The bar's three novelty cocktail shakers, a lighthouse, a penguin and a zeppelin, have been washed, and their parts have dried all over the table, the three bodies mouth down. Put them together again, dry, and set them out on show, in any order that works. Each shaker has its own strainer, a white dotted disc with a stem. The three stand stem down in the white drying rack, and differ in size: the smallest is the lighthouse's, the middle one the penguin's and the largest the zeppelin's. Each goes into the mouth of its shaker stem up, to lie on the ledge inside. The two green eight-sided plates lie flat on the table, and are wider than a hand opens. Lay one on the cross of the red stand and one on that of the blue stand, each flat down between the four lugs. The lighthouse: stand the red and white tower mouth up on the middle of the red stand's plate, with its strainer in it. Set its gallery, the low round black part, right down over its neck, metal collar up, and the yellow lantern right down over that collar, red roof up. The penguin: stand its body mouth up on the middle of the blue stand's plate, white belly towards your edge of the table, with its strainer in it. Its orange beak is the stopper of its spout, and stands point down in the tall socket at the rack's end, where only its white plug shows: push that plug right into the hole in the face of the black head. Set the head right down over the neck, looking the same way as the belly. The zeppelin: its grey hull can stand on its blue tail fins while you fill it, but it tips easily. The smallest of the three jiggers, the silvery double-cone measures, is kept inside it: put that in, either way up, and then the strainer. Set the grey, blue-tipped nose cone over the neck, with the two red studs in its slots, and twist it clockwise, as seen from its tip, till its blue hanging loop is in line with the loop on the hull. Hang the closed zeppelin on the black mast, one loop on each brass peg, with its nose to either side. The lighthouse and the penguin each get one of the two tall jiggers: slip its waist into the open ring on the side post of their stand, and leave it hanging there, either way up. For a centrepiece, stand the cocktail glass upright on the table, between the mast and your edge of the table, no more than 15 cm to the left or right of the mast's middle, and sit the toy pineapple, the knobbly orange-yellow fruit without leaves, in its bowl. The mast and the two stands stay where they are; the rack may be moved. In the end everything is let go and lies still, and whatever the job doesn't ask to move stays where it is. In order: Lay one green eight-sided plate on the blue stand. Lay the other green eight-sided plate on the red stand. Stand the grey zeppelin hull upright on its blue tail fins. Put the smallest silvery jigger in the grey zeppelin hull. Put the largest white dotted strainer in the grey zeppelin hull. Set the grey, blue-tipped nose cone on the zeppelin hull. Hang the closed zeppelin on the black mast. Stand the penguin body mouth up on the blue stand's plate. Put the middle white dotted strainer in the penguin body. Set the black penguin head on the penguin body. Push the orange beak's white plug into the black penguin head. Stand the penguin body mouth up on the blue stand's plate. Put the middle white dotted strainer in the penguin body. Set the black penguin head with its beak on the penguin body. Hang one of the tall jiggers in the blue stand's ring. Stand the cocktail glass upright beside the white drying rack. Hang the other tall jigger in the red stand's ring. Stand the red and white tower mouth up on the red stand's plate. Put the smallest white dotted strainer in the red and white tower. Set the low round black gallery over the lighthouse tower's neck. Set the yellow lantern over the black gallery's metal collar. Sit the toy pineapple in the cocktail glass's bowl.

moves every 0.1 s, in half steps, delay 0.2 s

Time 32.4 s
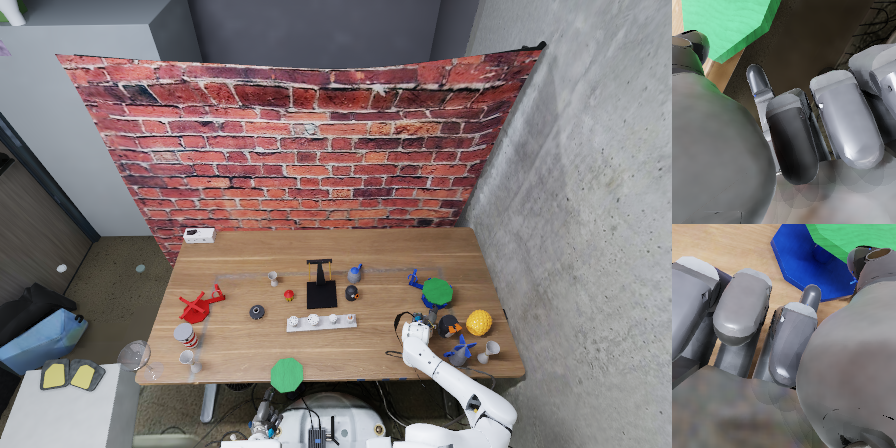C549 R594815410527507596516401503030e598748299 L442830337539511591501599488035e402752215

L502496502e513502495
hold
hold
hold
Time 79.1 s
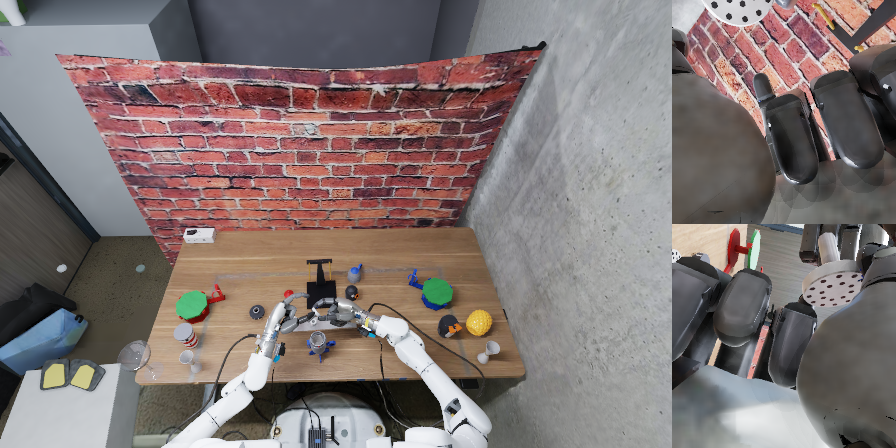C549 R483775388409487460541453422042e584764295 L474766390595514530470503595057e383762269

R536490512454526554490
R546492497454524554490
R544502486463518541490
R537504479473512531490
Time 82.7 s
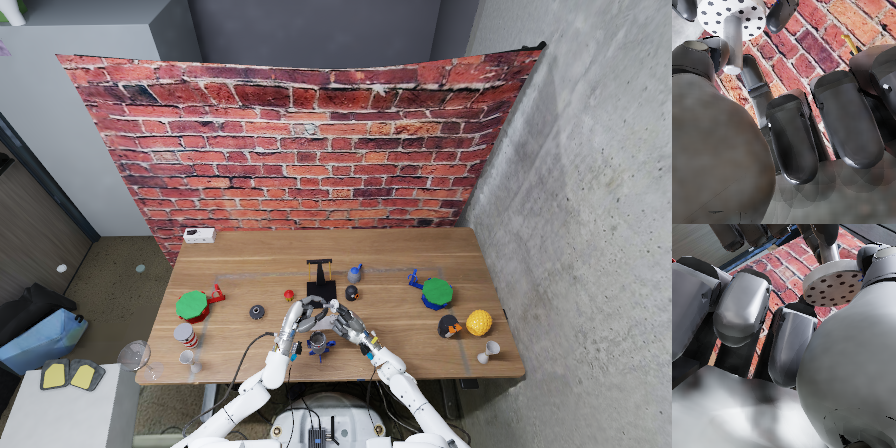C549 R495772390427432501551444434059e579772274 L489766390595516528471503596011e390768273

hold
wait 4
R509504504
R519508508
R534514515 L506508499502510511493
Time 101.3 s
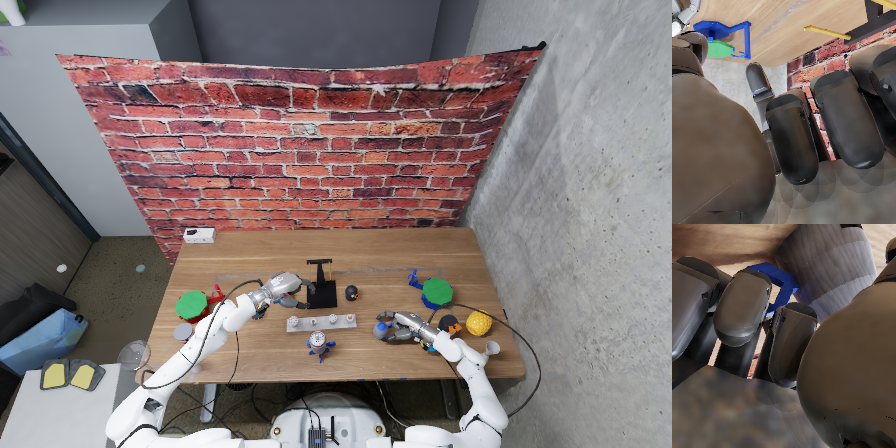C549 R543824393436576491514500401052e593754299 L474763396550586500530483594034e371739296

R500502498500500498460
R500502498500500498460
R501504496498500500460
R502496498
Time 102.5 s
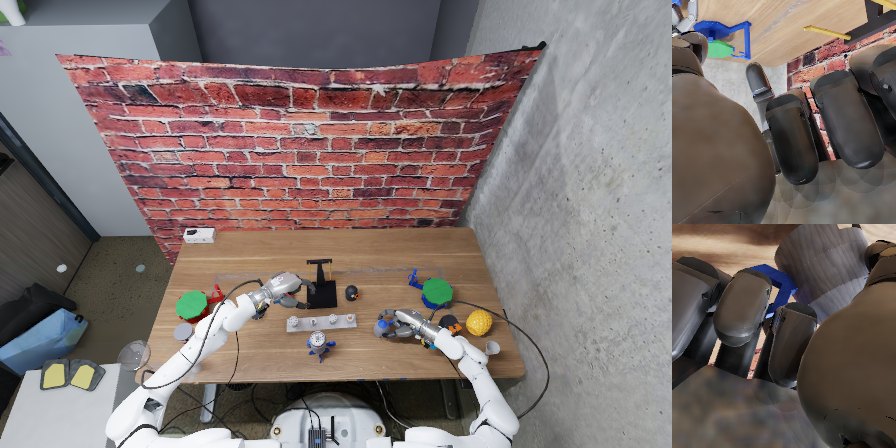C549 R544817392436576491514499401051e598750295 L474763396550586500530483594034e371739296

R500496502
R500496502
R500496502
R502496502
R502496502
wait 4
R479486502502496500490 L509512487495502493510
R459472502502494500490 L517526475493502486510
R430448502502490502490 L521552455484500476523
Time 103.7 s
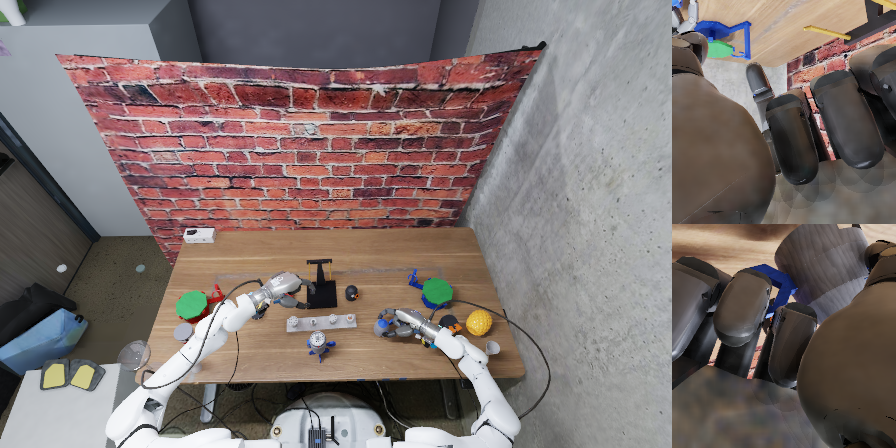C549 R542816393436576491514500401051e599749294 L475763395552585499530482594038e371741295

R412432500502488502490 L520568441480500467519
R403422496504486501490 L513578435479498465525
R403416495504486501490 L509582436478494467519
R406414491504488501490 L498590440478490469522
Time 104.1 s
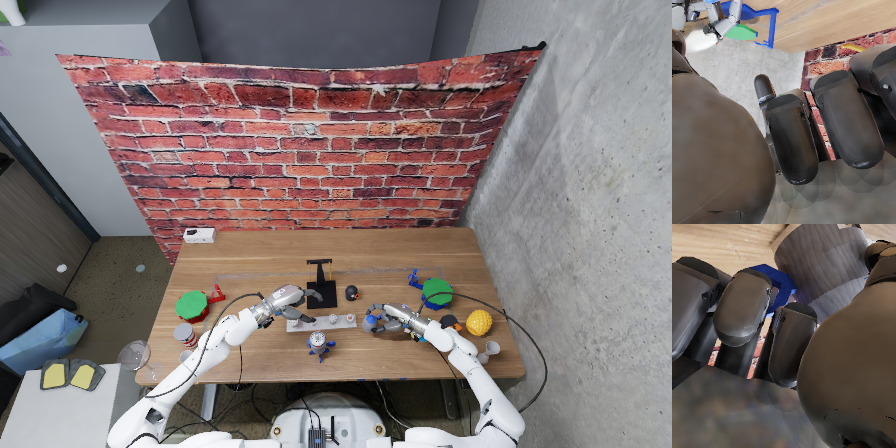C549 R527805393436576487521501402051e601746294 L480773385569572491527486595070e372746288

R408412489506490501490 L487598442477486471515
R410412482506490501490 L470612459478480477507
R411412474506490499490 L461620472479476481500
R410420461504488501490 L462602484484478491500
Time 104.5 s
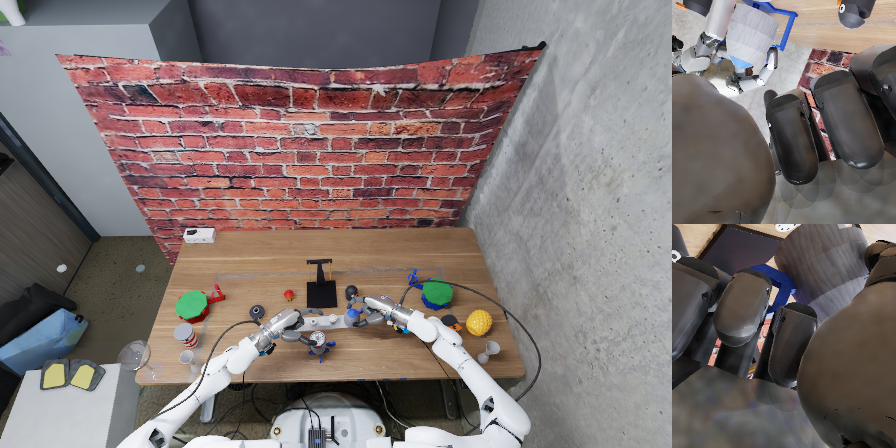C549 R509788391437576485527503404051e603743295 L478790375583554490515494599090e375752278

R410424451504488503490 L471578490486484497500
R412450439500488500490 L484538497494492499500
R412470431496488499490 L492516498
R432506441493492496490
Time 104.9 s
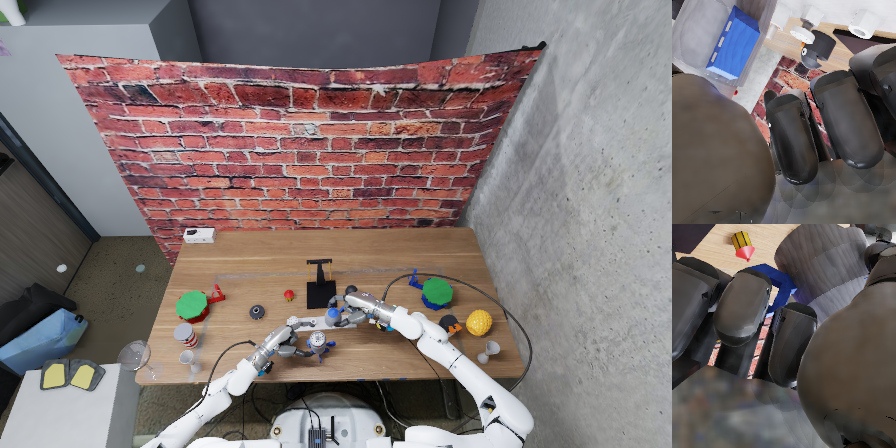C549 R492775382438576481534504406051e603742295 L472805373587550496503502600090e378757273

R453528452493496494490
R479524475495498495490
R490508488
hold
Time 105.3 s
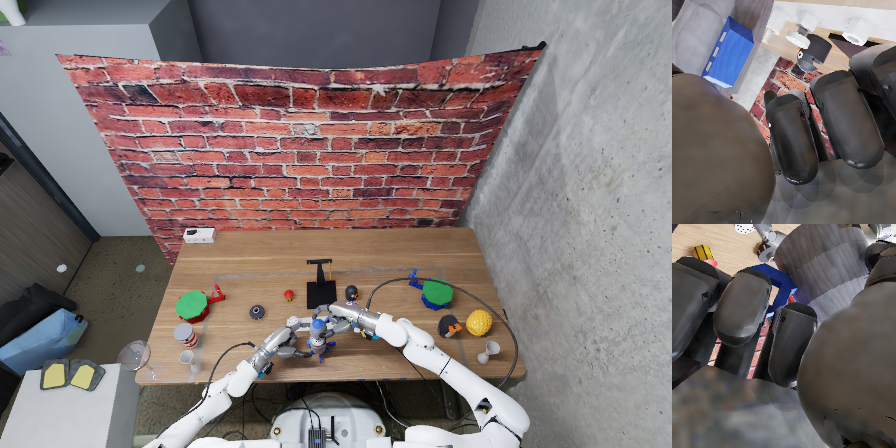C549 R482777373441577476537499407051e602743296 L472805373587550496503502600090e378757272

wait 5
R500510500
R500518500
R500522498
R498522498
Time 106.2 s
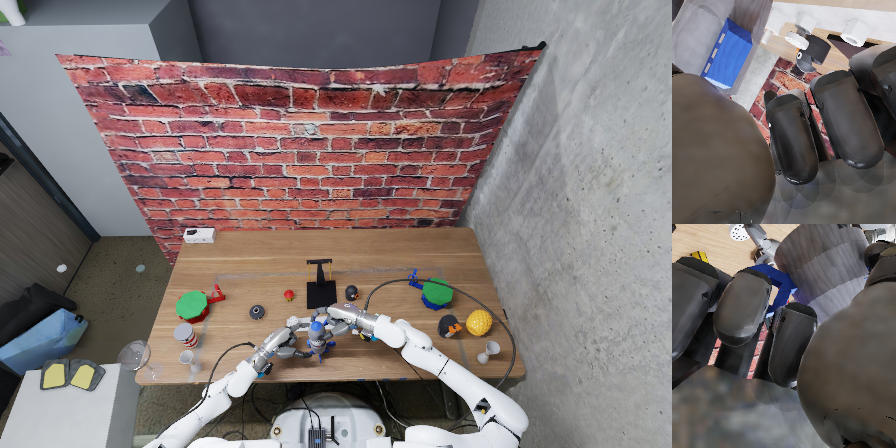C549 R482779373441577476537499407051e602744296 L472805373587550496503502600090e378757272

R498522498
R498522498
R502520498497500505490
R506514501492500511490
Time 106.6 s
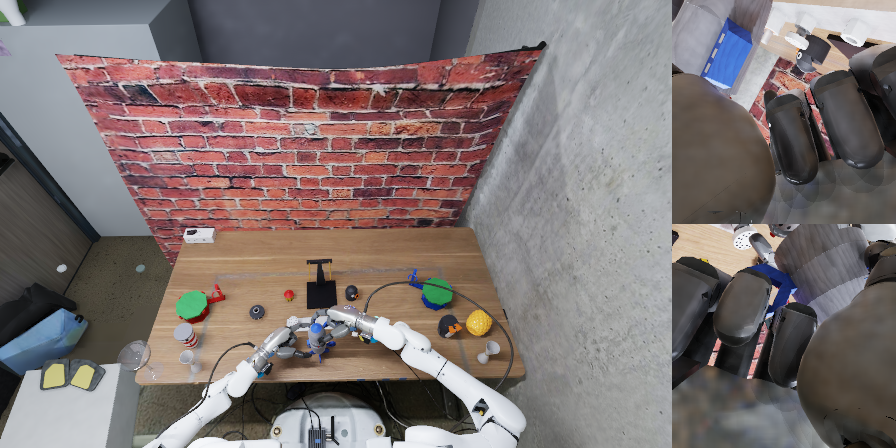C549 R482783373441577476537499407051e601746296 L472805373587550496503502600090e378757272

R509514504489500514490
R509514506491500514490
R509516504489500514490
R507514504489500514490
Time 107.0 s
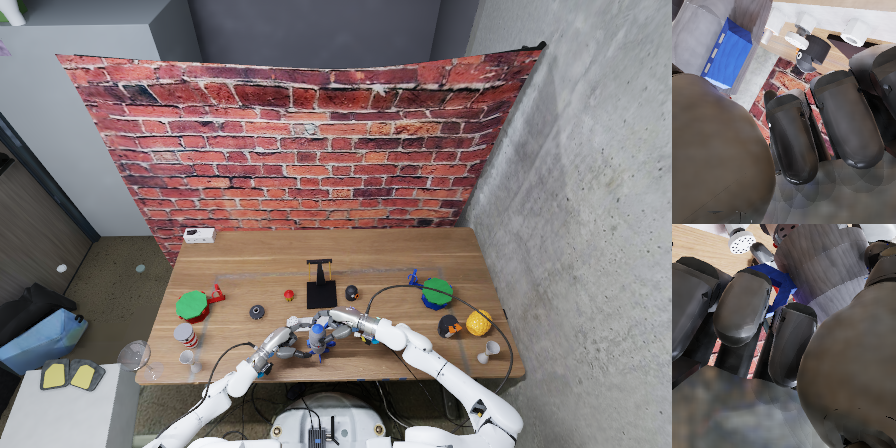C549 R483785374435570472538498407051e599748295 L472805373587550496503502600090e378757272

R505514503494502507490
R502516500
R498510498
R495506495
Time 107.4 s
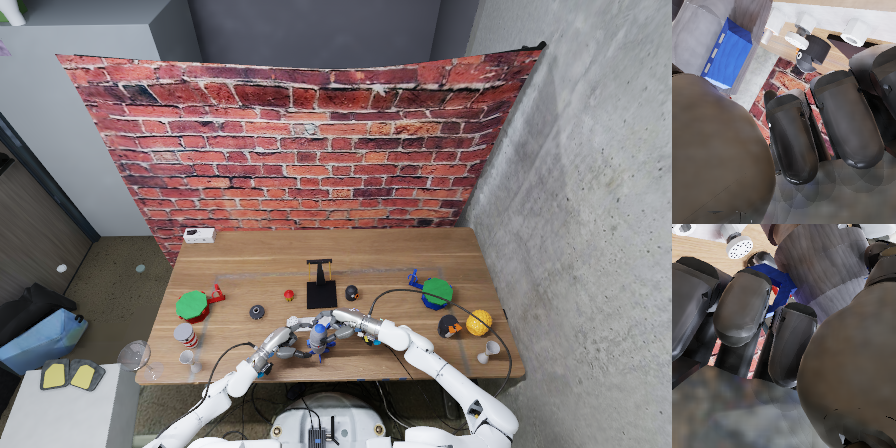C549 R483787374431565469537496407051e598750295 L472805373587550496503502600090e378757272

R493504494500500498490
R491504492
R493502493505500495490
R495504495508500489490
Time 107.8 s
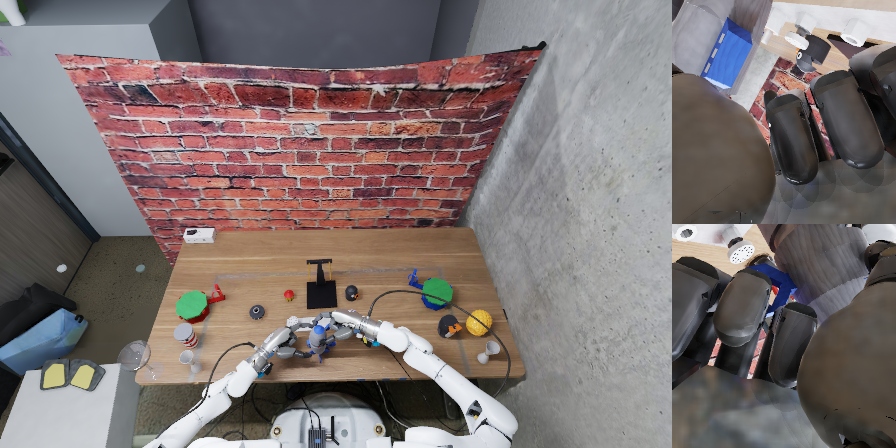C549 R482788374432566469537496407051e598750295 L472805373587550496503502600090e378757272

R495504495507498487490
R495502495506498489490
R498502498506500491490
R500502498506500493490
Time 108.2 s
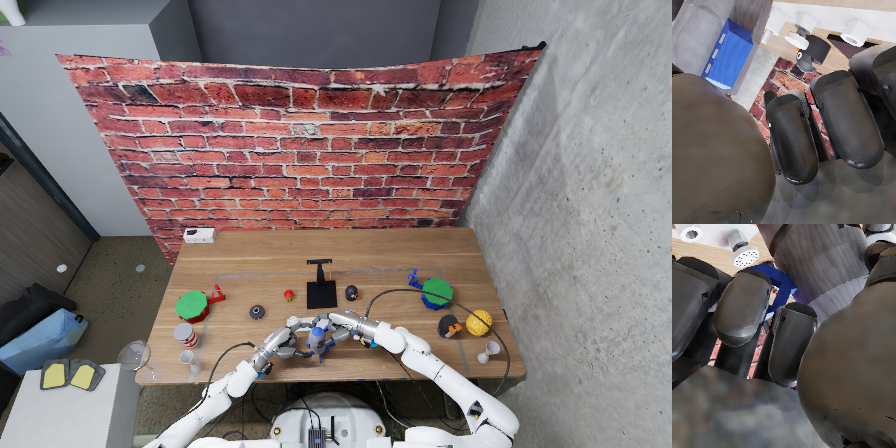C549 R481789373437573473538497407051e599749295 L472805373587550496503502600090e378757272

R500504500505500495490
R500504500505500495490
hold
hold
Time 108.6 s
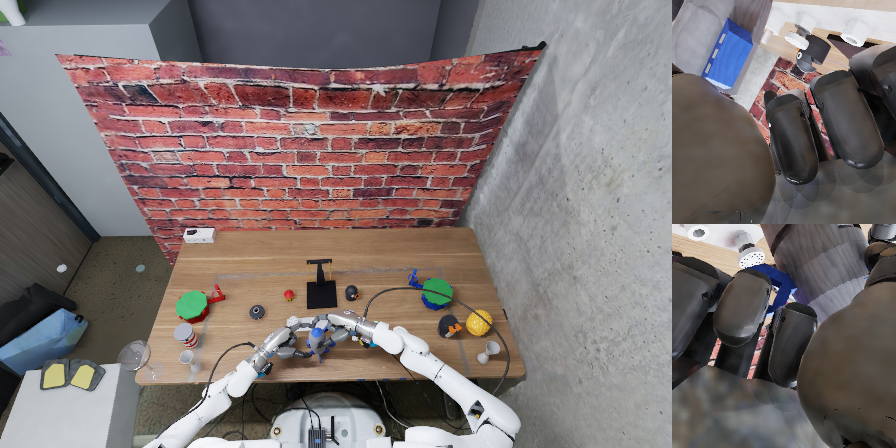C549 R481790373441577475537499407051e599749295 L472805373587550496503502600090e378757272

hold
hold
L512506500
R500502500 L520510500
L525510499
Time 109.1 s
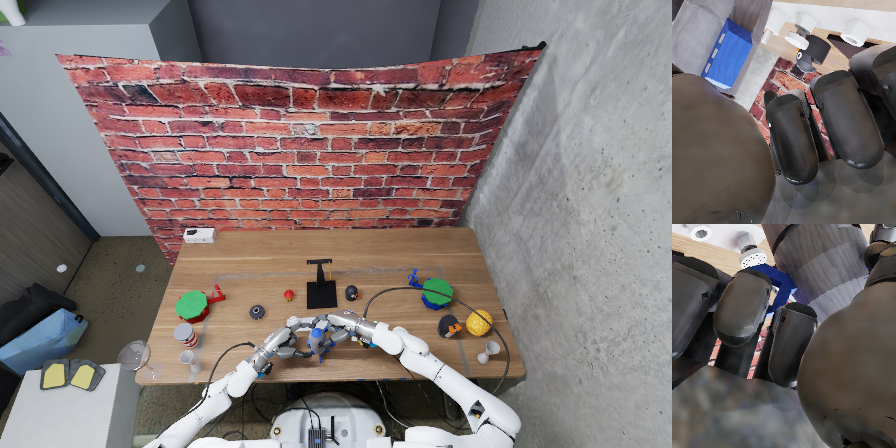C549 R482790373441577476537499407051e599749295 L472805373587550496503502600090e378757272

L516506499
R500504500498500500490 L514506501
R500504500 L514506501
R500504500 L516506501
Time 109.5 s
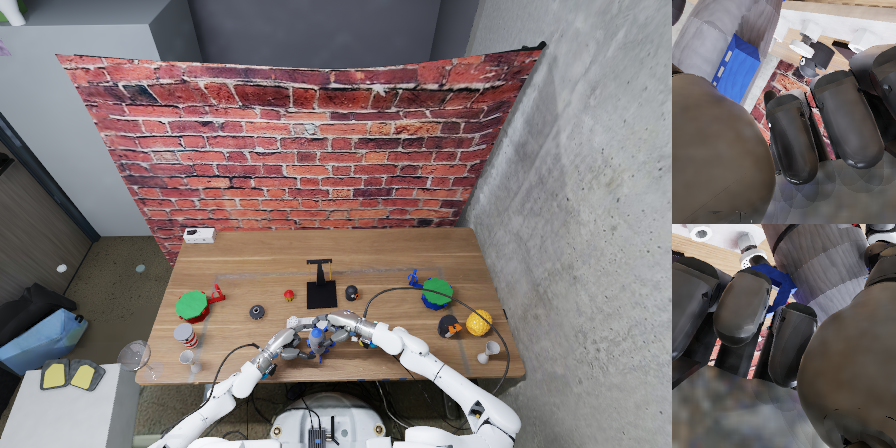C549 R482791373441577476537499407051e599749295 L476807373587550496503502600090e380759273

L514506501
L510504502
L508504502
L506502501500500500460
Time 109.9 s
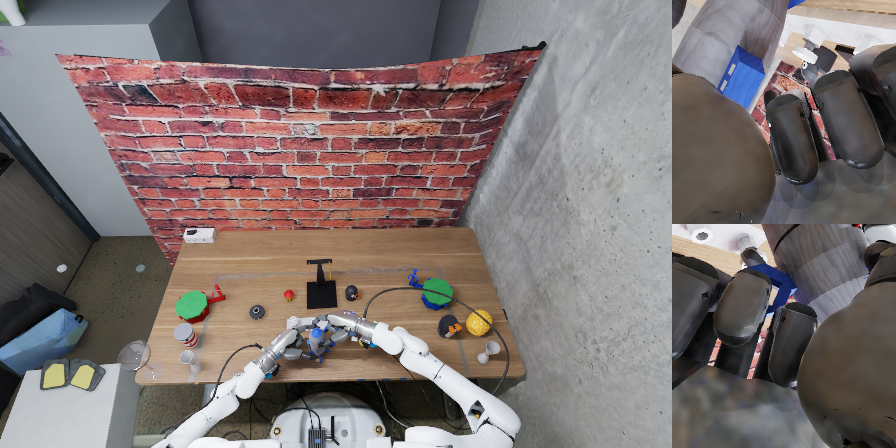C549 R482791373441577475537499407051e599749295 L478808373587550496503502600091e381761273

L504500501500500500460
L504500501502500500460
L504500501500500500460
L502500500500500500460
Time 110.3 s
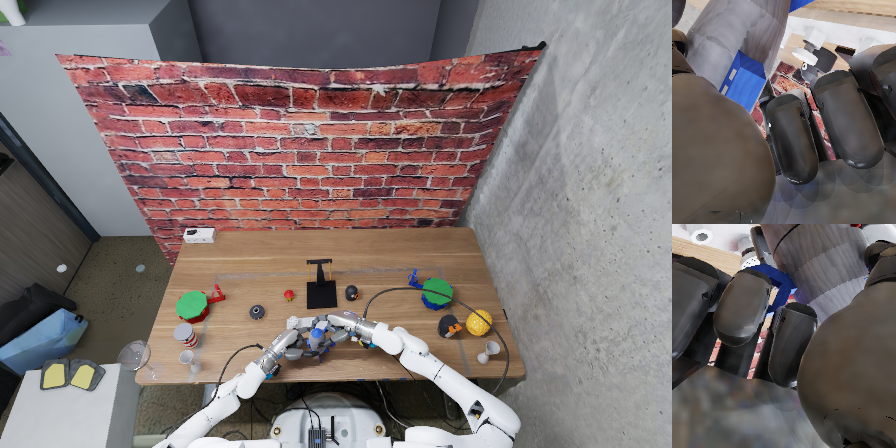C549 R481791373441577475537499407051e599749295 L478809373587550496503502600058e382761273

L502500498500500500460
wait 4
R500502500500512500490
R500502498500522500490
R499500494500526500490
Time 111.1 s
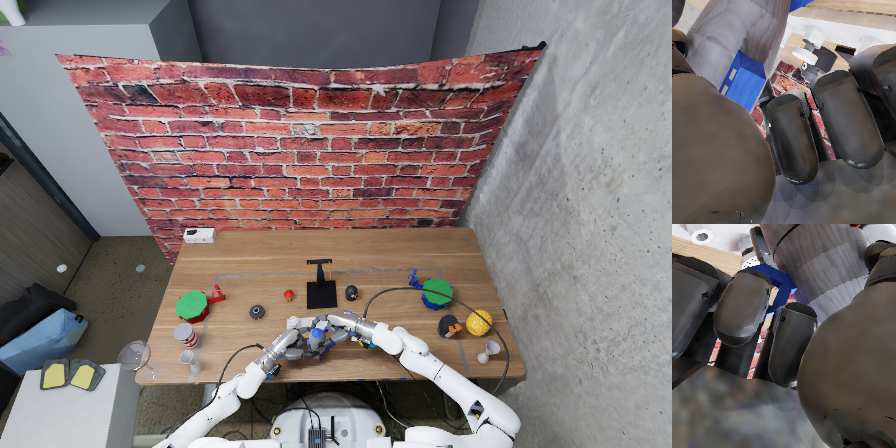C549 R481791373440577477534498406051e599749294 L478809373587550497503502600058e382761273

R501500494498528500490
R499502494498528500490
R499502494500526500490
R499502494500528500490
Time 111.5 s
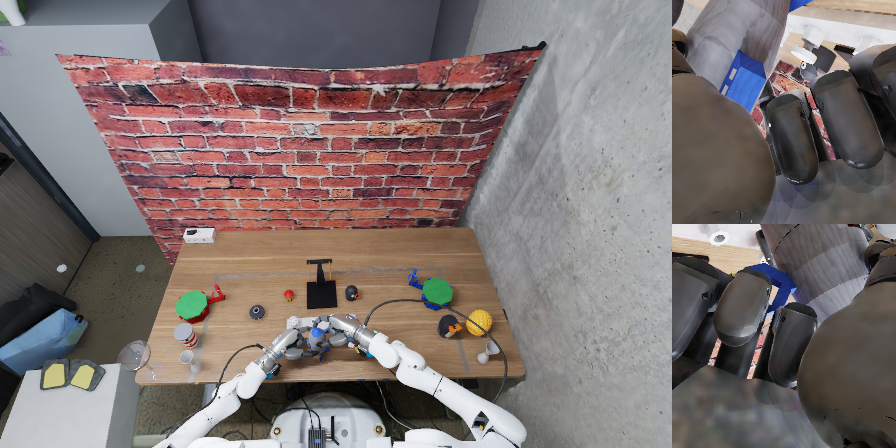C549 R481791373437577489515498401051e601749288 L478809373587550497503502600058e382761273

R499502496498528500490
R499500496498528500490
R499500496500530500490
R499502496500530500490
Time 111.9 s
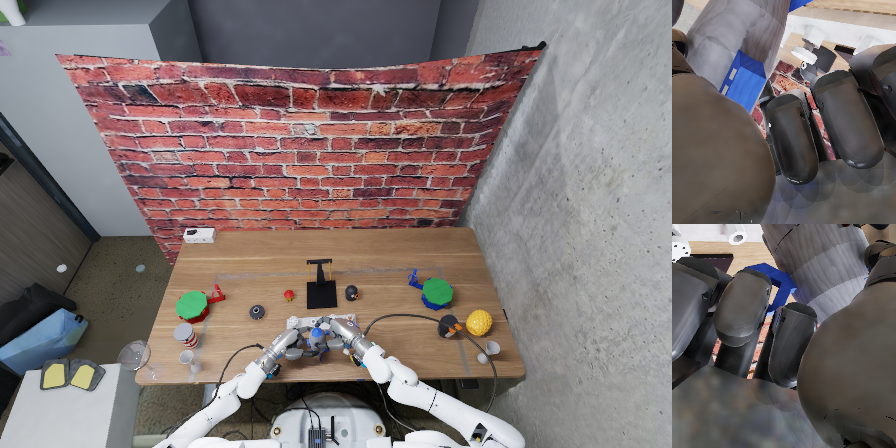C549 R481791373436577501495498400051e598754283 L478809373587550497503502600058e382761273

R499502496500528502490
R499500496500524502490
R499500496498520500490
R498500498498510500490
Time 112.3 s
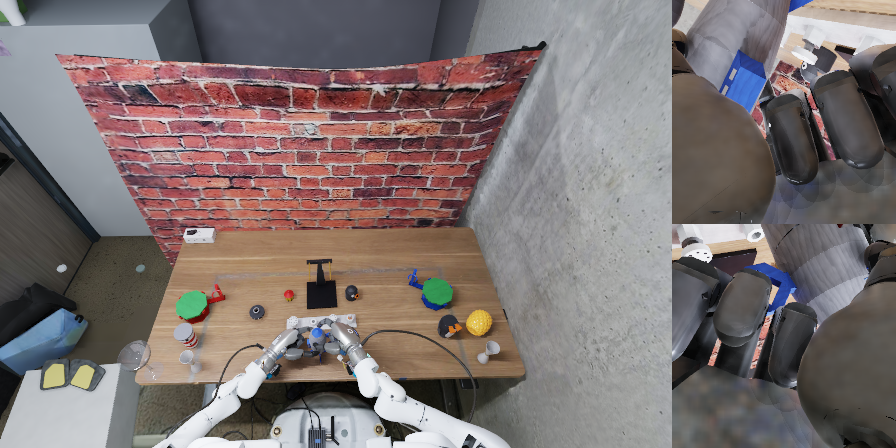C549 R481791372438577514476498403051e593761280 L479809373587550496503502600058e382761273

R500502500
hold
hold
hold
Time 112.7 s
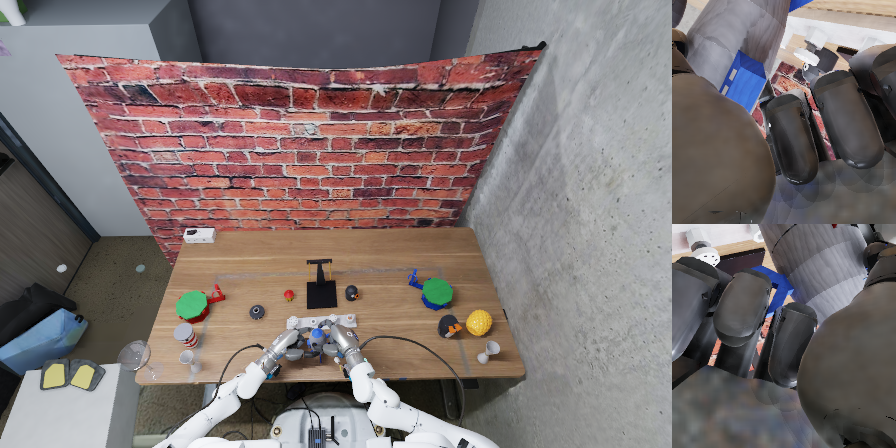C549 R481791372438577516472497404050e589764279 L479809373587550496503502600058e382761273

R502502502500500500530 L500500502500500500539
R502502502500500500530 L500500502500500500539
R502502500500500500523 L500500502500500500529
L497498505502498500505
L497498505
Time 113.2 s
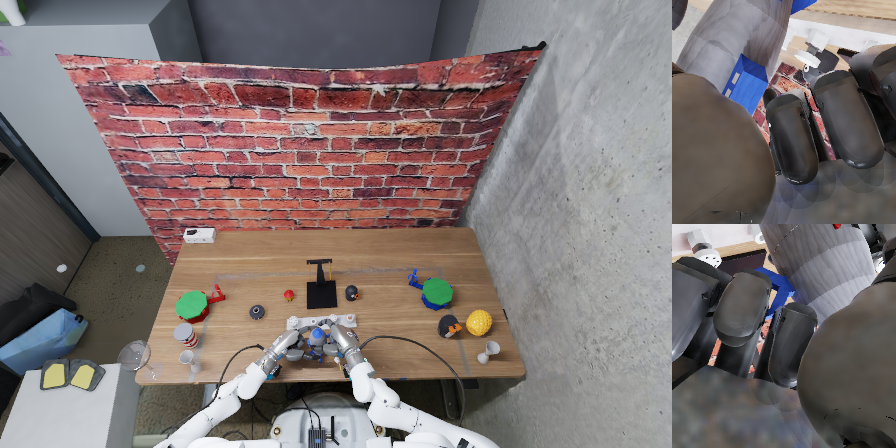C549 R481792372438577516472497404073e589764279 L479809372587550496503502600090e382761273

L497498504
hold
hold
hold
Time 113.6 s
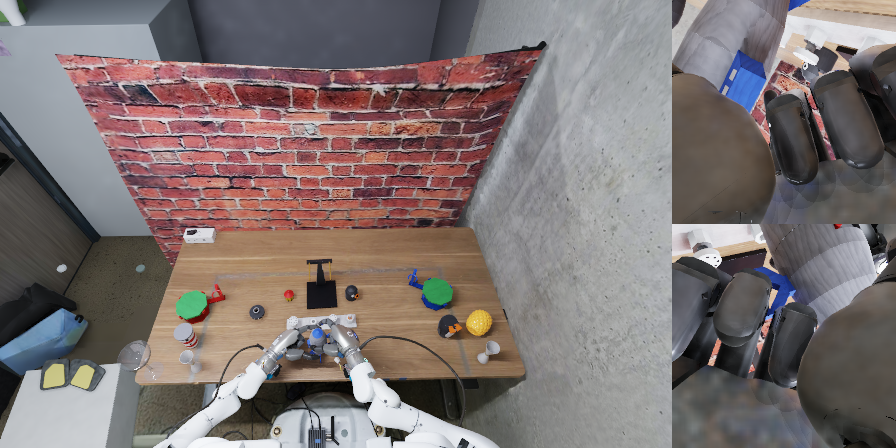C549 R481791372438577516472497404074e590763278 L479809373587550497503502600090e382761273

R508490502 L490494500
R516482501 L481490502
R526466501 L465482503
R535458501 L457476501
R529454500499498504500 L453476501
R517456495496492507500 L453478501
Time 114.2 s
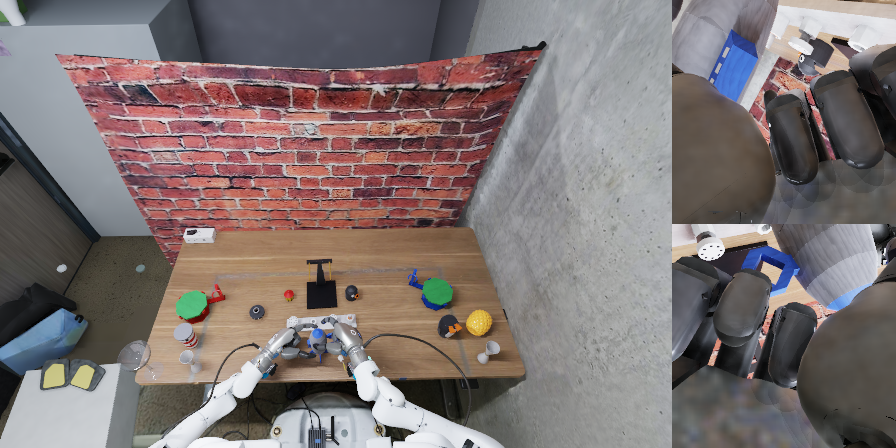C549 R485785372438577516472497404074e593761278 L473805374587549497502502600090e379758272

R486454481485482523500 L448482514502500509500
R461450470476476538500 L441486529503498513500
R460458467466482544500 L447476561506492509500
R466468468461488543500 L454472585507484506500
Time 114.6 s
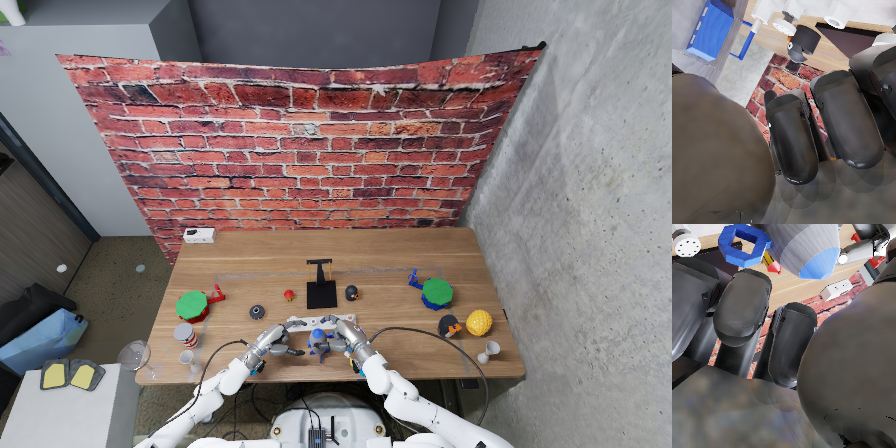C549 R482776366425566498487483402074e596758275 L463801376585553498502501600090e375753273

R470474467454490544505 L460464596510482502500
R474476468452492543505 L464460597511482498500
R480480469451494539500 L469466580509484498500
R484486468448494536500 L476474558506488499500
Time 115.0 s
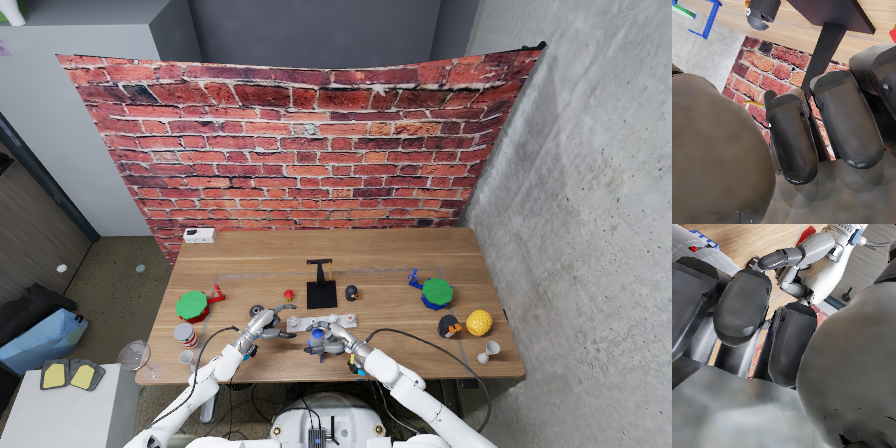C549 R474770358410534474507451413078e591763270 L455795394583554511491495599090e375752277

R487490473446496536500 L488486530504494499500
R491494476444496534500 L493494513
R494504478443496531500
R499510484443496531500
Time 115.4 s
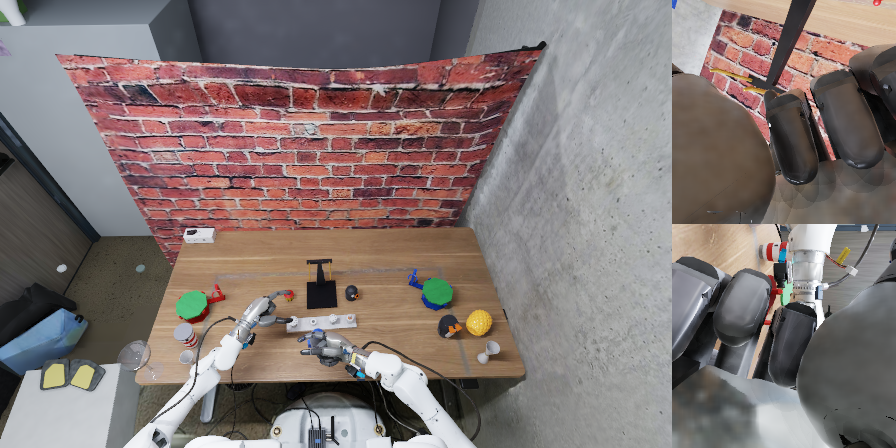C549 R470767350407496463527426439078e584769267 L452792401583553517485492599090e376754280

R504520489441496529505
R507528495439498526505
R510534502439500526500
R513538505441500529500
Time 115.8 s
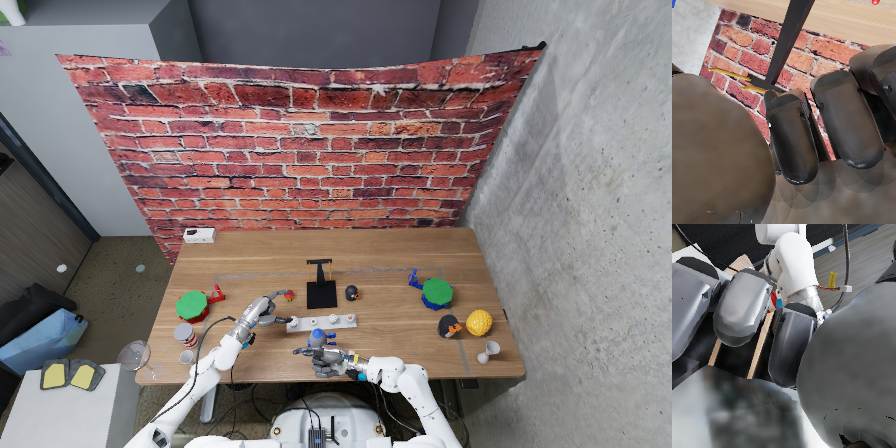C549 R470769347413462469546415475082e576773264 L452792401583553517485492599090e376754280

R514544509441504531500e491504492
R516548511440506533500e502498490
R516556511442508533500
R518558514444510534500
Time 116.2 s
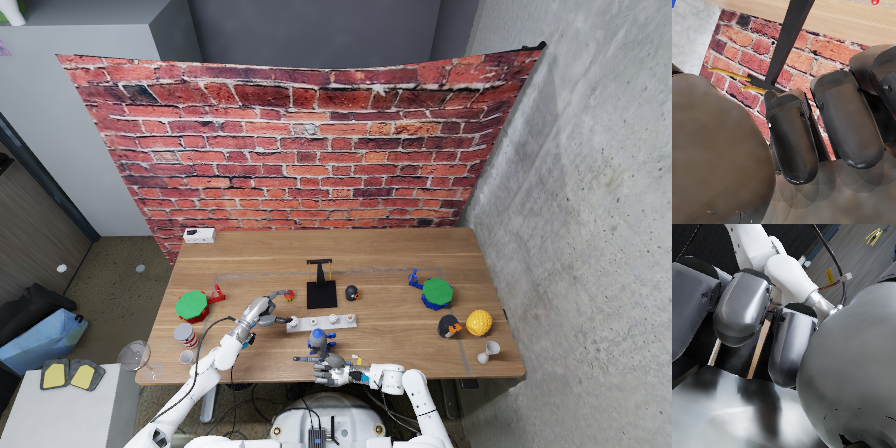C549 R473775348426434492566425508082e571775262 L452792401583553517485492599090e376754280

R518558514445514538500
R520560514445516538500e488502481
R519562518447518540500e487502485
R516568520451520539500
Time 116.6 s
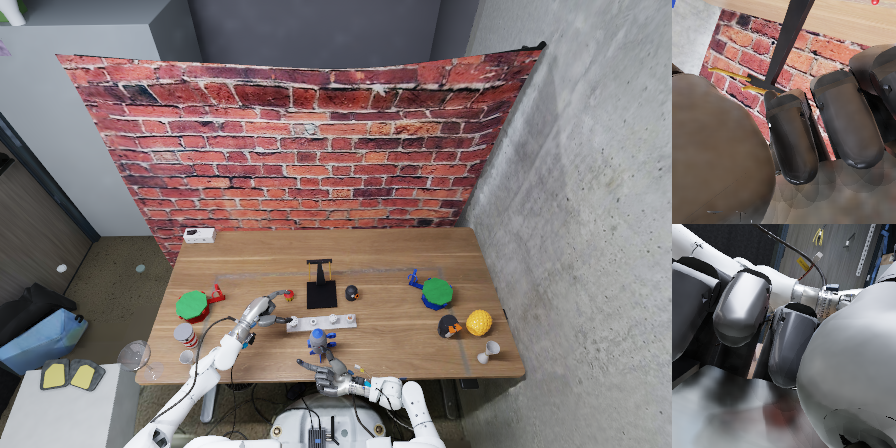C549 R477783352444420522582448523082e567776259 L452792401583553517485492599090e376754280

R510570529453522541500
R507570536453524541500
R498558532463520531500
R492544527473516523500
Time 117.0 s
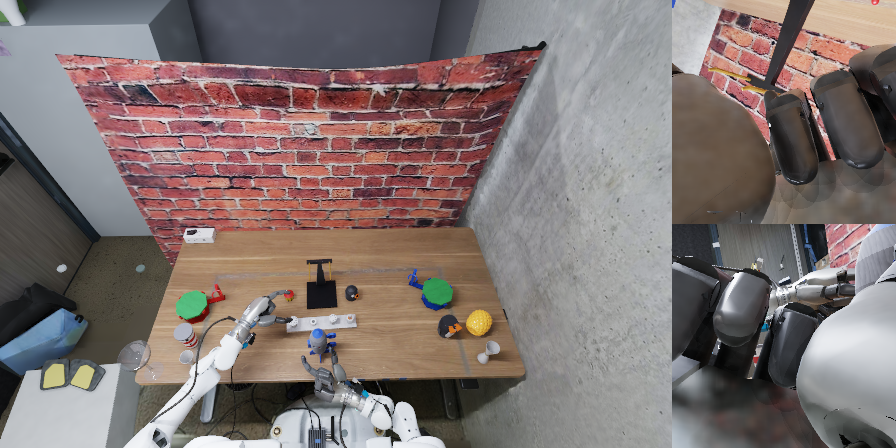C549 R482797359478423560597488520082e560778257 L452792401583553517485492599090e376754280

R495522515487508514500
R495508505497502505500e500502508
R496500501
R494500499
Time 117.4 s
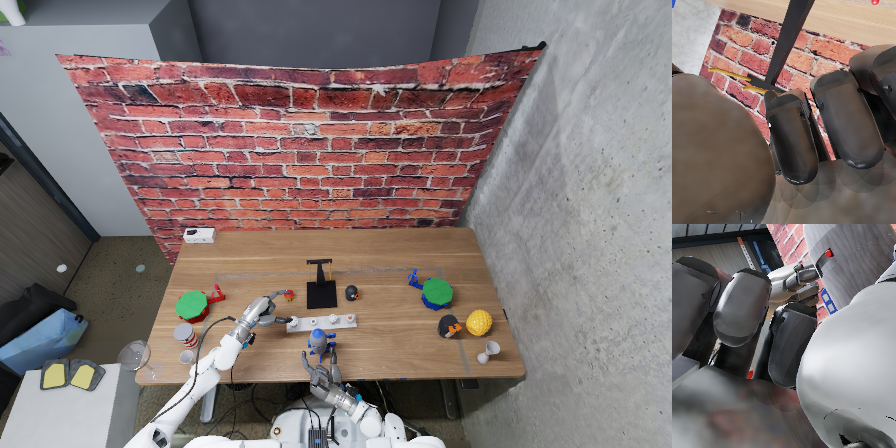C549 R482802363491429570599500513082e554779258 L452792401583553517485492599090e376754280

R496500499
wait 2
R496500518500502500500
R497502536500504500500
R498500530
